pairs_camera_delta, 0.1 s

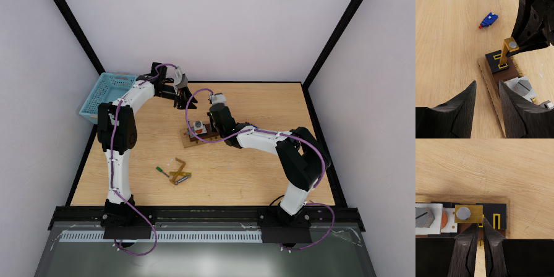R 31 -83 898, -23 -47 85, 96 -24 13, 5. L -57 -156 873, 97 18 18, -7 87 -50, 29. Camera 849, 0 -50 -86

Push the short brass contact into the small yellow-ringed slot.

R: position x=-1 y=+4 z=+3 rotation rx=+0.1 ry=+0.1 rz=+0.7 grip=-5 | L: position x=-1 y=+3 z=+4 rotation rx=-1.4 ry=-0.7 rz=-0.1 grip=+1
